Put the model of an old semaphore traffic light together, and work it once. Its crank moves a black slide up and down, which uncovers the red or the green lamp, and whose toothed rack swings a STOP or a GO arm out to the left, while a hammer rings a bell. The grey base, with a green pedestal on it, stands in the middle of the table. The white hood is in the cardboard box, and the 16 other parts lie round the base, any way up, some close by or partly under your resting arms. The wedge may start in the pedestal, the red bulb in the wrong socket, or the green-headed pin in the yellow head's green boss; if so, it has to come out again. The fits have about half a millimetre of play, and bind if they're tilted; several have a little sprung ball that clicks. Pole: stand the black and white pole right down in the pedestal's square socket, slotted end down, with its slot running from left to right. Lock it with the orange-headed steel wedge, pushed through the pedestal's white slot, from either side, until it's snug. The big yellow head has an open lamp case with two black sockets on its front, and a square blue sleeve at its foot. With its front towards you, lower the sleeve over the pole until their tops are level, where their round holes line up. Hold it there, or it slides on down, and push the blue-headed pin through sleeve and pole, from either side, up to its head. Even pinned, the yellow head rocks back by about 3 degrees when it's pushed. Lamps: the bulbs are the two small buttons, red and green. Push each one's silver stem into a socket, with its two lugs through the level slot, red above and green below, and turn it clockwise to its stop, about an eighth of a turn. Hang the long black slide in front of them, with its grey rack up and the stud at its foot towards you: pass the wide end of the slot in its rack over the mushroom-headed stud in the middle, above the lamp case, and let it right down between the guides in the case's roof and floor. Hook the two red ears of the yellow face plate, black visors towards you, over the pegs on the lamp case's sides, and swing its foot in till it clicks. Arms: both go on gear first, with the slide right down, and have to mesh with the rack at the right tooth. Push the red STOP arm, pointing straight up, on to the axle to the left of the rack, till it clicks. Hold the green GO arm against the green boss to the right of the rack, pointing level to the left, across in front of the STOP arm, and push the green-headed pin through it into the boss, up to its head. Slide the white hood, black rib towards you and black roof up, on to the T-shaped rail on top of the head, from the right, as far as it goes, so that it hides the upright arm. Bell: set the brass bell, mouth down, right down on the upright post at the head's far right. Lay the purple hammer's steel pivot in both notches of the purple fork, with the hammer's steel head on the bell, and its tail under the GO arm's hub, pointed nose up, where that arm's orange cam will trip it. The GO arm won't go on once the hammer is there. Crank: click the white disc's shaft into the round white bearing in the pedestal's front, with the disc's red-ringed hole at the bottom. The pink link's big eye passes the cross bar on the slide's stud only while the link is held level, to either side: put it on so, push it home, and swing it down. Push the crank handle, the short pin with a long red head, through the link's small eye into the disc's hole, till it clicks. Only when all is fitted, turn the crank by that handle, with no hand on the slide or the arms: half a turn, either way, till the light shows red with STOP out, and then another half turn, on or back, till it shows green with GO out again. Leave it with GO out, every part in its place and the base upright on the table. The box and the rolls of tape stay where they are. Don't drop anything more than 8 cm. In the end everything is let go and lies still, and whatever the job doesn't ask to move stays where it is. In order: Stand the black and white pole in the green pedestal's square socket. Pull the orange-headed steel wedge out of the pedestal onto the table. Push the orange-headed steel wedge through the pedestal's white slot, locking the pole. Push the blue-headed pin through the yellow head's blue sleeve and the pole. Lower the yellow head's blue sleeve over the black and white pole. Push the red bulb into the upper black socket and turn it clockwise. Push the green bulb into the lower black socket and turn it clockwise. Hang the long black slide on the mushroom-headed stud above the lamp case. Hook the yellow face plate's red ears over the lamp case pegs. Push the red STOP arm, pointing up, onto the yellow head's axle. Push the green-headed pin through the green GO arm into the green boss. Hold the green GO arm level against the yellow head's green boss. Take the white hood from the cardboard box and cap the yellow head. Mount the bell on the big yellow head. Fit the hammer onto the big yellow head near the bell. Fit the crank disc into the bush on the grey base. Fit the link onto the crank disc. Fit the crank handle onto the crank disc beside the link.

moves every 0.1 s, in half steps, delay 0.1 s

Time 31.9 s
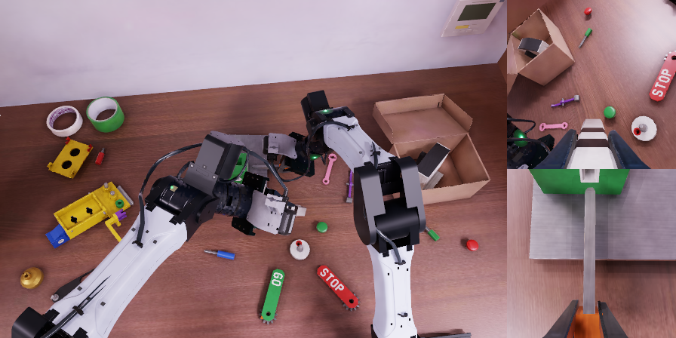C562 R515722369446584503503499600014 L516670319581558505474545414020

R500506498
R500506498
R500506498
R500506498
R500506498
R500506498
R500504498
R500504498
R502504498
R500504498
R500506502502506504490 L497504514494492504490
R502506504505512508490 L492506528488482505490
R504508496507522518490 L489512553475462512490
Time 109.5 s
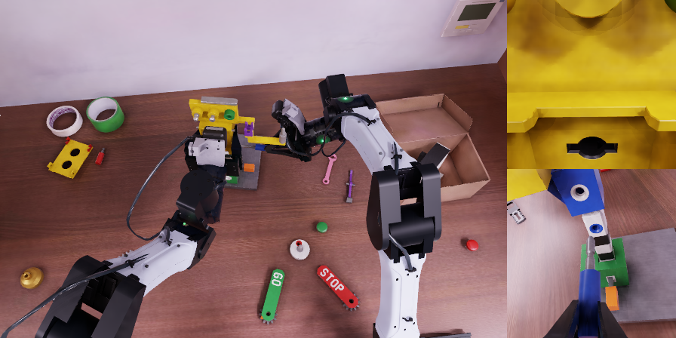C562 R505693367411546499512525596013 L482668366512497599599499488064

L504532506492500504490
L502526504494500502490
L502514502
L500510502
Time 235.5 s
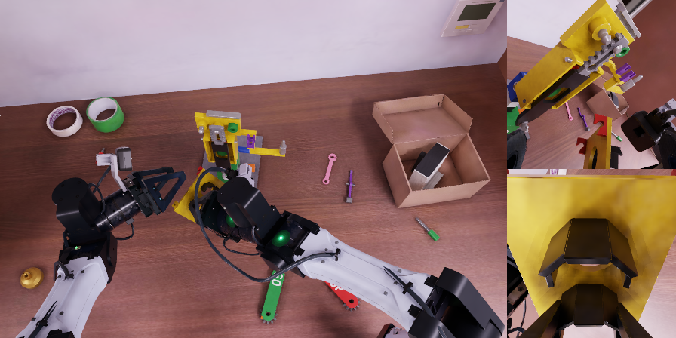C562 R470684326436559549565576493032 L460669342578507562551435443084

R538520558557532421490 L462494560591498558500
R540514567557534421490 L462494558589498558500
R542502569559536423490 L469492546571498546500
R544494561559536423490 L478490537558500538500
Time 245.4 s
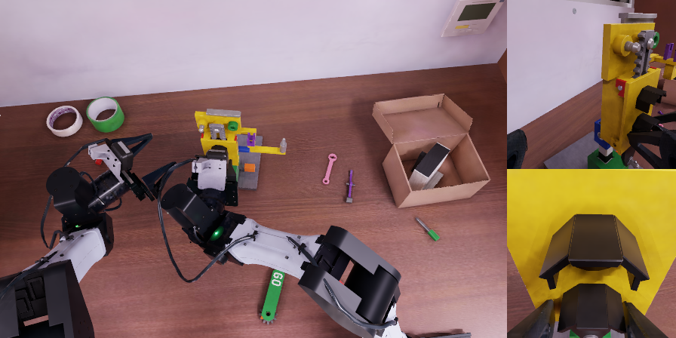C562 R481687356511526596599498489044 L453670353576499565565498424084

R493484476
R494478468
R491470449504500506500
R492462437505500508500
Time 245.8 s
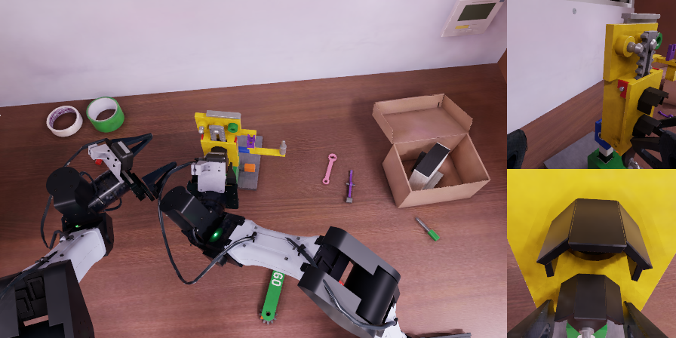C562 R480689354511529595599494490044 L453670353576499565565498424084

R512460429494498506500
R531456424484494507500
R559462427467490510500
R573478426451484509500
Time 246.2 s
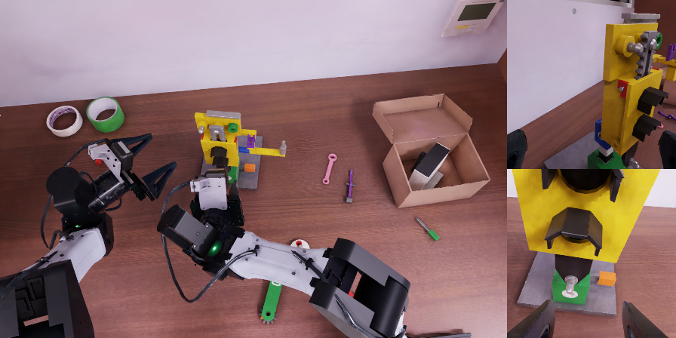C562 R487691342512541591598482495044 L453670353576499565565498424084

R579500425438478506500
R579514427432476506500
R581524425426474503500
R577528419424470499500
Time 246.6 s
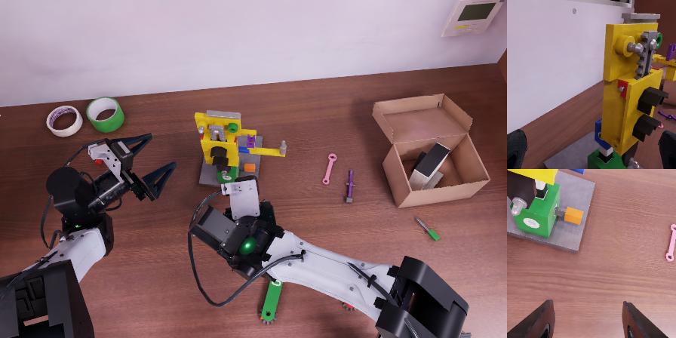C562 R504695330510571569596476511044 L453670353576499565565498424084

R575528416422466497500
R573528414422464495500
R575528414422462495500
R575528414424460495500
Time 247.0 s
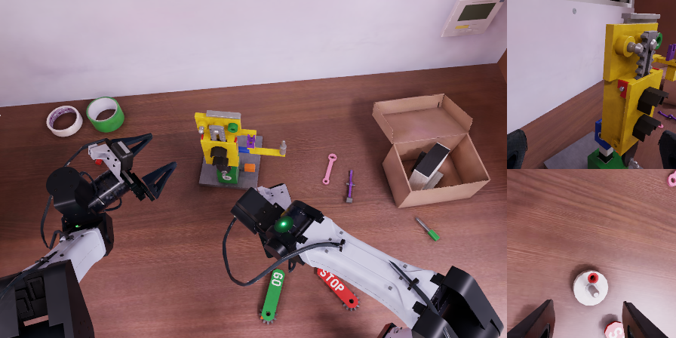C562 R522703317513594531592476532044 L453670353576499565565498424084

R577526415424460497500
R577526417424460495500
R571538422430462496500
R567552428436464496500
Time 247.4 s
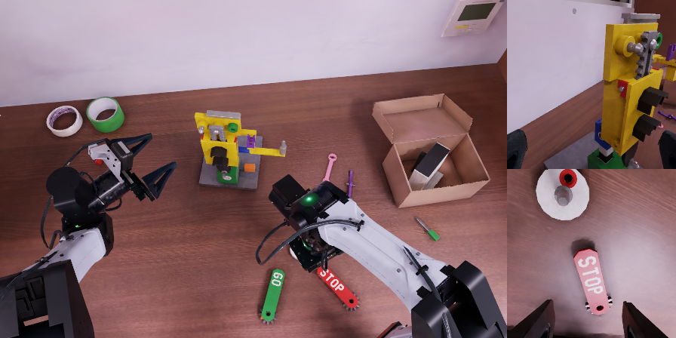C562 R536707306518598496586486550044 L453670353576499565565498424084

R547550445456472501500
R530542462474478504500
R509522481490486505500
R501508490496492506500
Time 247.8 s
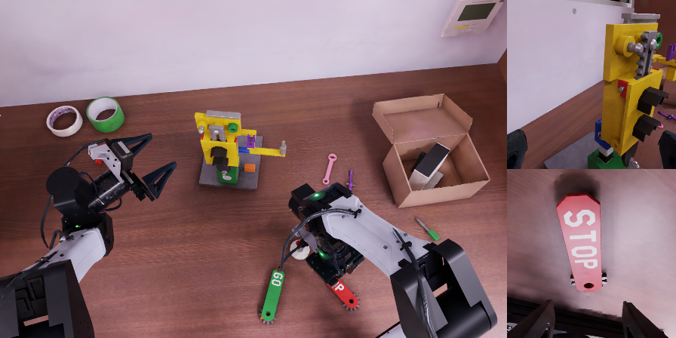C562 R545716297523594475579497561044 L453670353576499565565498424084

R496498496500496504500
R496498498
R498498498
R498498498
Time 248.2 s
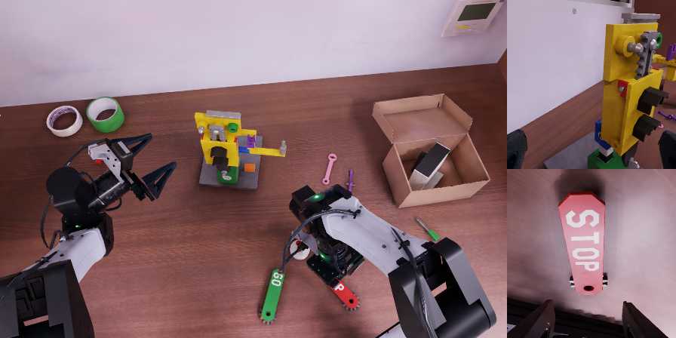C562 R545716297523594474578498563044 L453670353576499565565498424084

R498496498
R496496500
R498496502
R498496502
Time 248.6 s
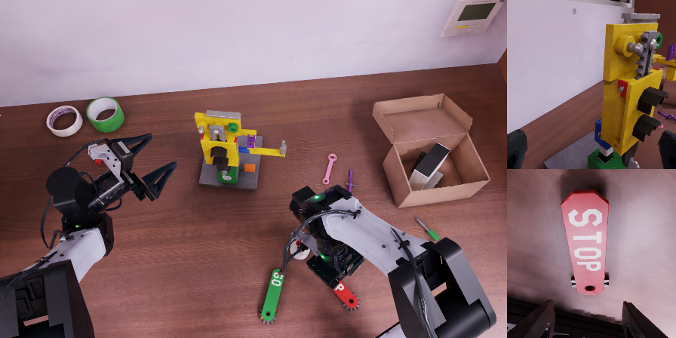C562 R545717297523594473577499563044 L453670353576499565565498424084

R498496502
R498496502
hold
hold
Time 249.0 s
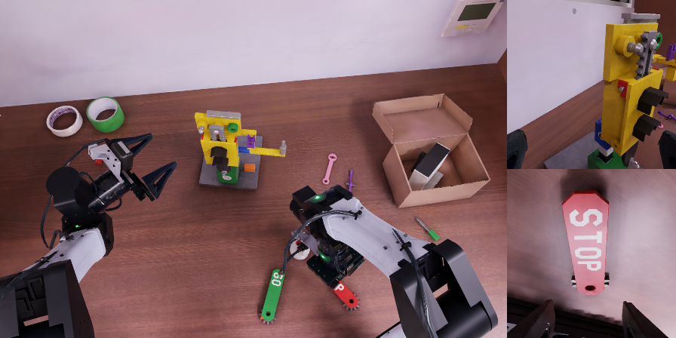C562 R545716297522594474577499563044 L453670353576499565565498424084

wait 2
R502506498
R502512496
R504516492
R506518492
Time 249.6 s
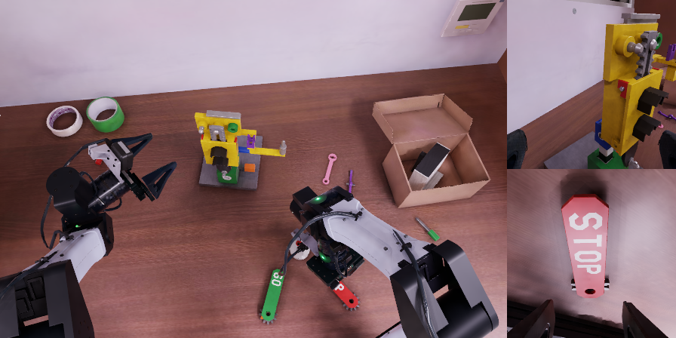C562 R545718297522594475577499563044 L453670353576499565565498424084

R504512494
R504506496
R502502498
hold
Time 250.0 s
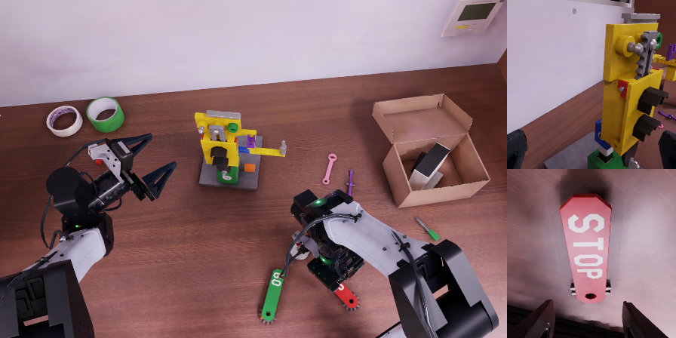C562 R545719296522594475577499563044 L453670353576499565565498424084

R506518494
R509530491
R509526489
R511524489
R511524491
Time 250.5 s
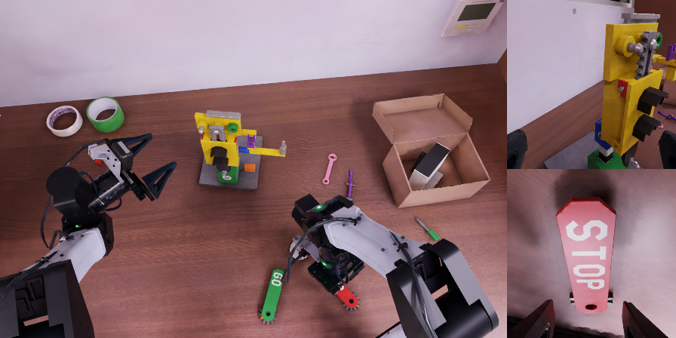C562 R546722295521595476577499563044 L453670353576499565565498424084

R511526489
R511524491
R511518491494500498500
R511518491494500496500
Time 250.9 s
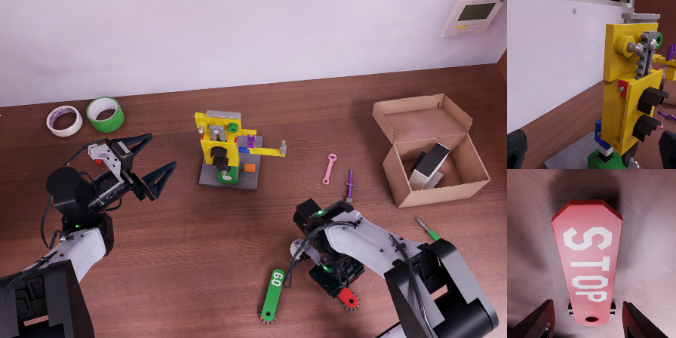C562 R546725294521595477577499564044 L453670353576499565565498424084

R511520491494500496500
R511524491494500496500
R511520489492500496500
R509514491492500496500
